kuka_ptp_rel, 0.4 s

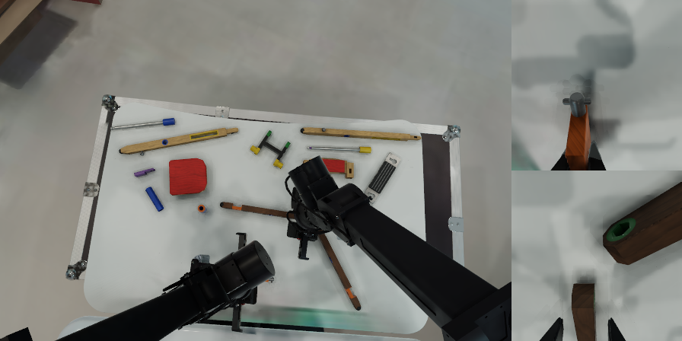R joints 33 116 65 -29 -8 129, 300 -74 25, 3 21 -98, -100 9 -1, 28. L joints -56 107 49 -16 7 -146, 166 4 29, -1 -30 -96, 100 0 -1, 9. Camera 226 3 759, 22 1 -98, 7 -100 0

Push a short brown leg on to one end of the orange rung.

R: PTP_REL {A1 0.14, A2 0.85, A3 0.10, A4 0.80, A5 0.03, A6 0.15}
R: GRIP(27.7)
L: GRIP(0.0)
